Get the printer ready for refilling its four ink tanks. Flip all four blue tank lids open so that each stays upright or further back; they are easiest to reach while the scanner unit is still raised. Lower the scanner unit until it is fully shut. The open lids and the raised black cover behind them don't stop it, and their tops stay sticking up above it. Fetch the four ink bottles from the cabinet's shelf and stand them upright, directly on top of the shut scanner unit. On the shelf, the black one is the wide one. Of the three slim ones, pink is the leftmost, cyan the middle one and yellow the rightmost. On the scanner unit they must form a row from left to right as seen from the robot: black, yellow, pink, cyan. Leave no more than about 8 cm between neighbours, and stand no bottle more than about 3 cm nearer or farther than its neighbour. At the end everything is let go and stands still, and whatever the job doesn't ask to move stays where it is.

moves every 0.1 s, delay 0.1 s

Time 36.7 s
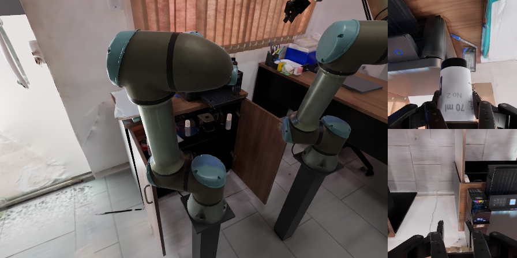C536 R620547545480591537412500453034 L486588522477553582404500473048

hold
hold
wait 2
L505502517500496500490
L517510553500489499490
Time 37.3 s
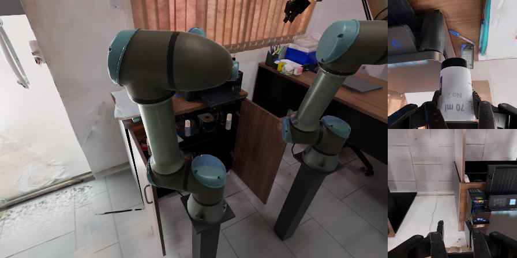C536 R620547545480591537412500453034 L486589523476553581404500472048

L531520583500483500490
L532522576501484500490
L519514539500492501490
L505504510
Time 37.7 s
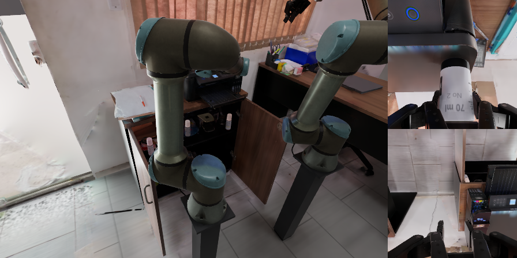C536 R620547545480591537412500453034 L495595547462553576410500456048

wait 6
L500501500
L500502500
L500503500
L500505500
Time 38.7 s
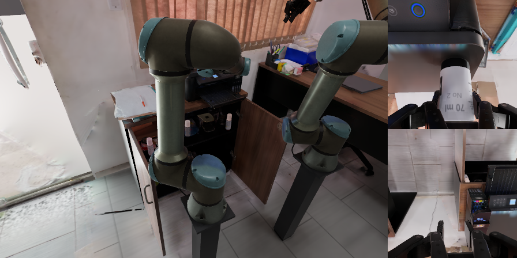C536 R620547545480591537412500453034 L495595547463553576410500456048

L500505500
L500505500
L500505500
L500505500
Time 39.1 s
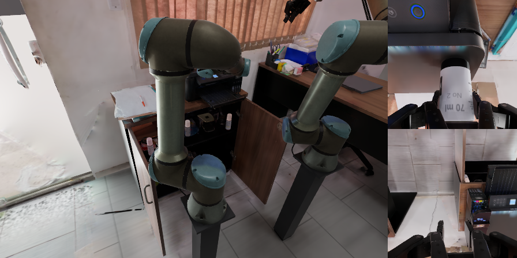C536 R620547545480591537412500453034 L495596547463553576410500456048

L500505500
L500504500
L500505500
L500500500
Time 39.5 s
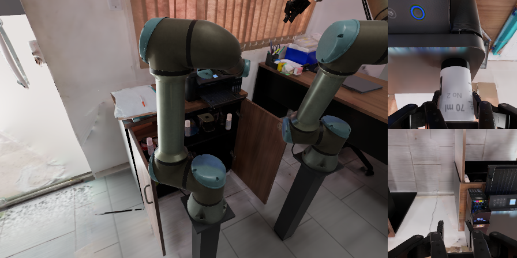C536 R620547545480591537412500453034 L495596547463552576410500456048

hold
L500499500
hold
hold
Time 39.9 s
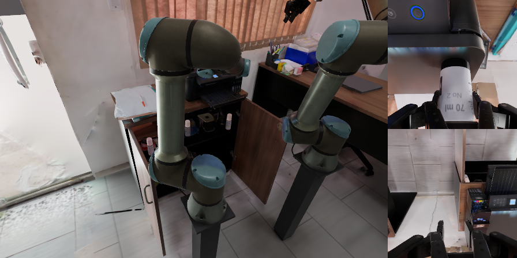C536 R620547545480591537412500453034 L495596547462553576410499456048

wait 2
L500500500501500500518
L500500500501500499518
L500500499501500499518
L501501499500500500514
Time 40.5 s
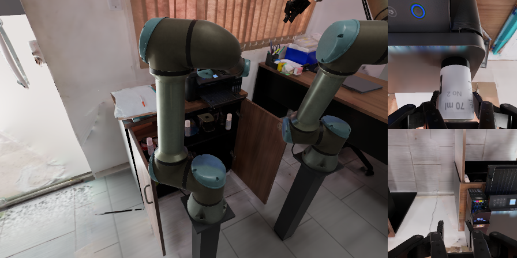C536 R620547545480591537412500453034 L495596547463553577410501456063

L503496494
L506493489
L512483475
L517476466
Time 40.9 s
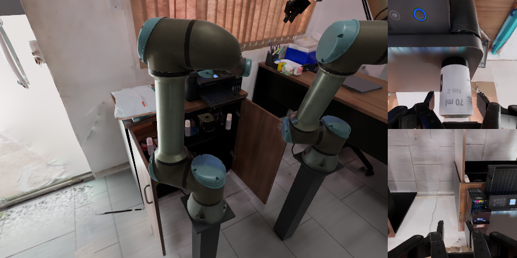C536 R620547545480591537412500453034 L497593543462552576410500456066

L521469457
L522468456
L515479471
L506491488
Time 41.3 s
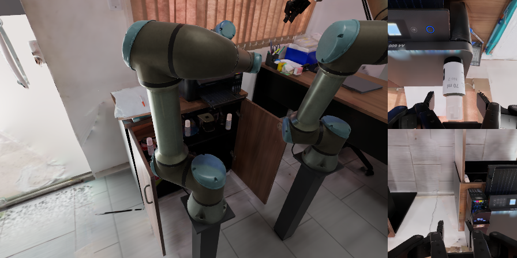C536 R620547545480591537412500453034 L505582529463552577410500456066

hold
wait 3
L499506498
L494519492498504499500
L488537482496508498500
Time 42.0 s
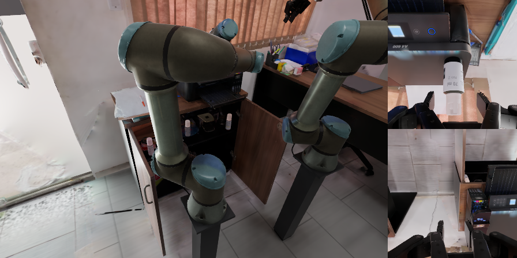C536 R620547545480591537412500453034 L504585528463553577410500457066

L483552471494513498500
L482561460494516498500
L482564450496519498500
L485562442498521498500
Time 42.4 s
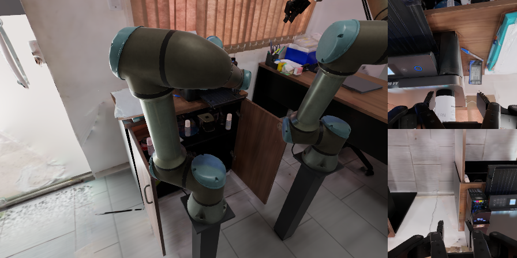C536 R620547545480591537412500453034 L499603517477559578404500472066

L489557437499521499500
L493549436501520500500
L497538441502517501500
L499527452503514501500
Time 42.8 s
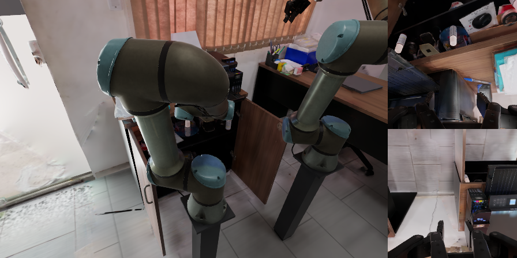C536 R620547545480591537412500453034 L495624494499559580400501498066

L501515469502509501500
L500506486501504500500
L501501497
L500499500
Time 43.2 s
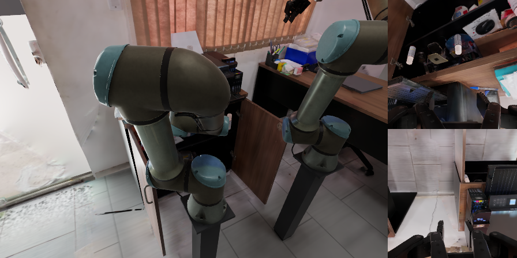C536 R620547545480591537412500453034 L495629484507558581400500508066

hold
hold
hold
hold
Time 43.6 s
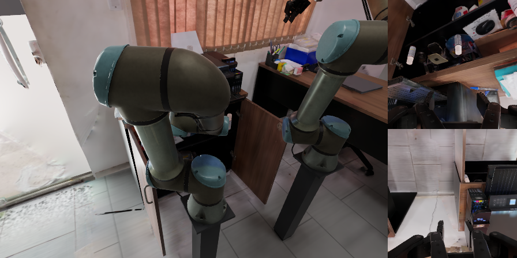C536 R620547545480591537412500453034 L495629484507558581400500508066

L500501501
L502504504500501500500
L505510509500503500500
L509515514500505500500
L510521517499506500500
L512527519499507500500
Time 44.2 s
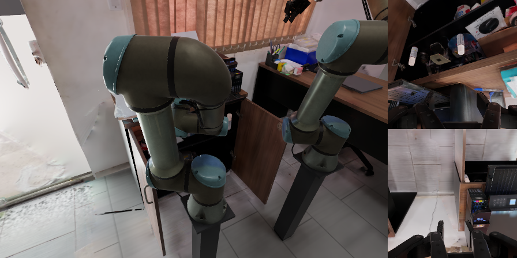C536 R620547545480591537412500453034 L498634488511558581401500513066

L512533519499507500500
L513539518500508500500
L513543517500509500500
L513547514500510500500
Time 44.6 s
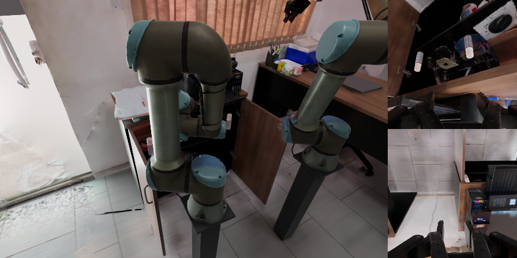C536 R620547545480591537412500453034 L502647495519558579403500523066

L512551510500510500500
L511553504501510500500
L510554499501510500500
L509553494501509499500
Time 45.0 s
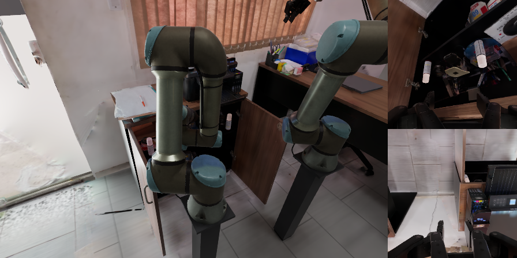C536 R620547545480591537412500453034 L507666498529557577407500535066

L508551490501509499500
L507547486501508499500
L507542484501508500500
L506536484501506500500
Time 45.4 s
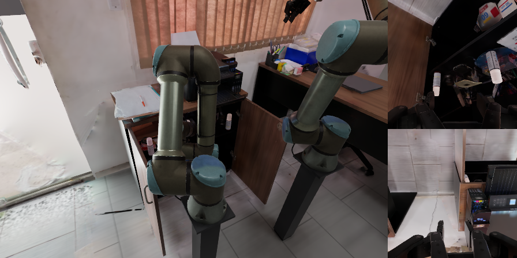C536 R620547545480591537412500453034 L509682494537556574410500544066

L505529485501505500500
L503522487501504499500
L502513491
L501506496
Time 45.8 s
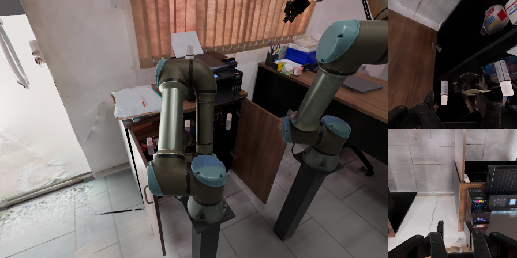C536 R620547545480591537412500453034 L511692489542555573413500550066

hold
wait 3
L502503505
L508510520
L517520542
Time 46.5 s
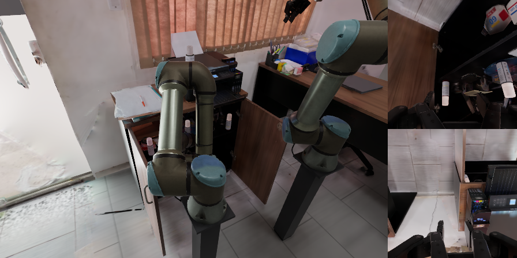C536 R620547545480591537412500453034 L511693490542555573413500550066

L529527563
L540530578500501501500
L552529586
L561525588501501500500
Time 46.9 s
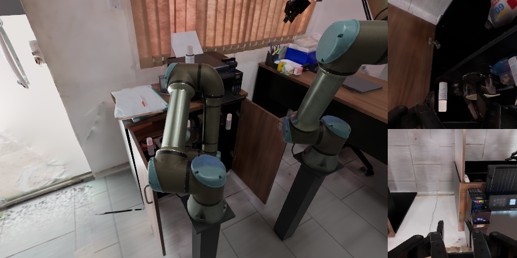C536 R620547545480591537412500453034 L525704517542555572414499551066

L569520585
L570514576501501499500
L566508563
L553504547
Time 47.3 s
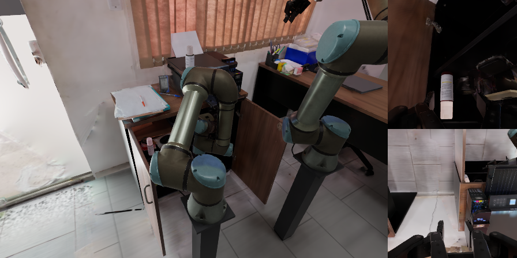C536 R620547545480591537412500453034 L547709544543554573414500551066

L535501529501500499500
L515500512
L504501502
hold
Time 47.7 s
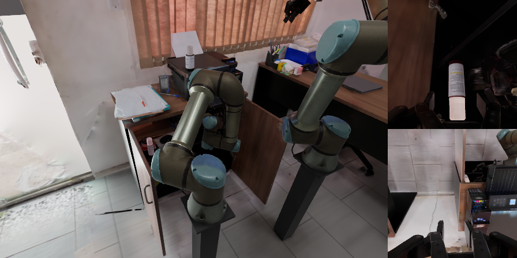C536 R620547545480591537412500453034 L559710554544552573414500552066

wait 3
L502503506
L509512520
L517523537
L521529545
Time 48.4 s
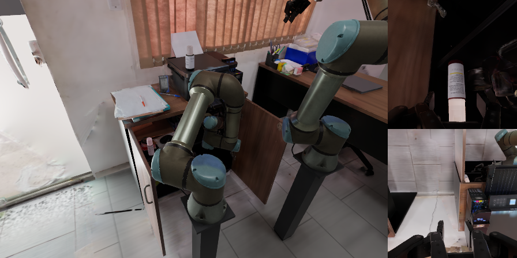C536 R620547545480591537412500453034 L562714560544552573414500552066

L520528542
L514520529
L507510513
L501503503
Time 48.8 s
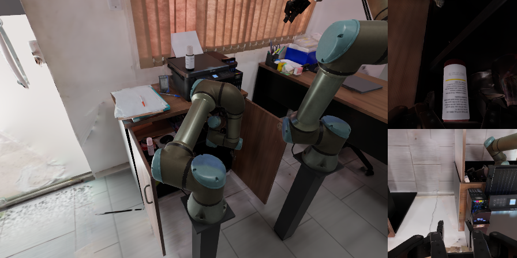C536 R620547545480591537412500453034 L567721572544552573414500552066

hold
hold
hold
L500500500499500500460
L500500500499500500460
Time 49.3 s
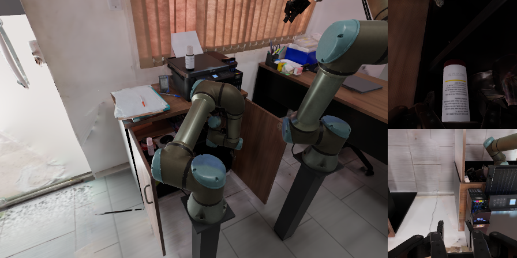C536 R620547545480591537412500453034 L567722572544553573414500552065

L500499500500500500460
L500497500501500500460
L500498500500500500463
L500499500500500500463
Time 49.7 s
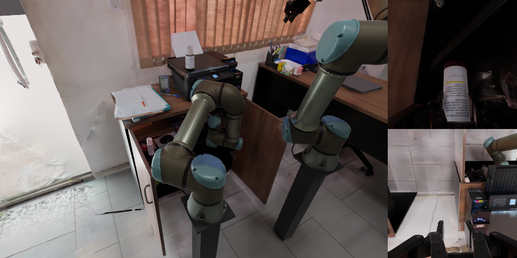C536 R620547545480591537412500453034 L567721572544553573414500552037

L500492499500500500463
L499484497
L500477491500499500490
L502476486500497500490
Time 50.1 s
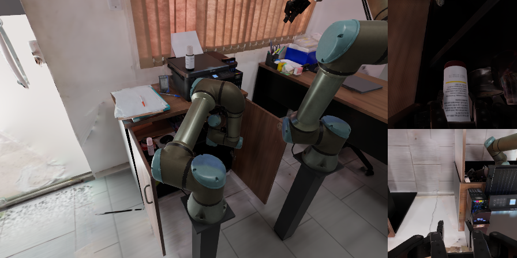C536 R620547545480591537412500453034 L567717571544553573414500551036

L505481484500496500490
L505487486500496500490
L505492487500496500490
L505492487500496500490
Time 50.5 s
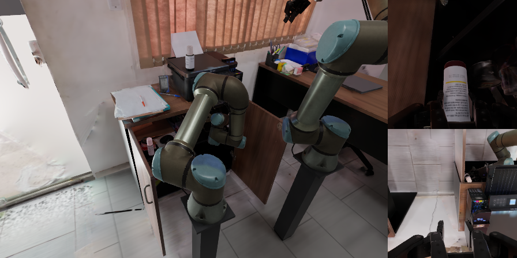C536 R620547545480591537412500453034 L568712566540553575412500548036

L506492486500496500490
L505492486500497500490
L504493489500497500490
L509484476500494500490
